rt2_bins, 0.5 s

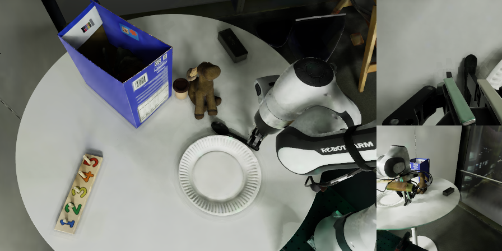R 358 7 27, 12 3 -99, -33 94 -1, 26. Camera 213 383 798, 34 -29 -89, -64 -77 1

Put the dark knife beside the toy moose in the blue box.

0 125 139 120 128 128 128 179
